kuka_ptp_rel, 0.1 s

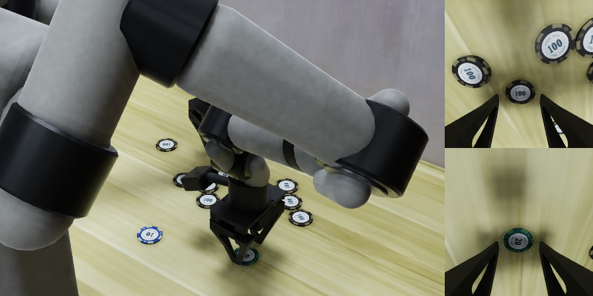R joints -49 43 -82 -116 1 64 -40, 330 -100 20, 1 0 -100, 100 0 1, 53. L joints -49 18 -60 -66 -29 17 -70, 527 95 21, 0 1 -100, -94 33 0, 53. Camera -343 -554 768, 66 49 -57, 60 -80 0

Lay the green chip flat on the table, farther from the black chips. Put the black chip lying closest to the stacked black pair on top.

R: PTP_REL {A1 0.24, A2 -0.08, A3 -0.01, A4 0.15, A5 -0.09, A6 -0.08, A7 0.14}
R: GRIP(53.9)
L: PTP_REL {A1 0.18, A2 -0.22, A3 0.06, A4 0.34, A5 -0.19, A6 -0.15, A7 0.13}
L: GRIP(54.2)
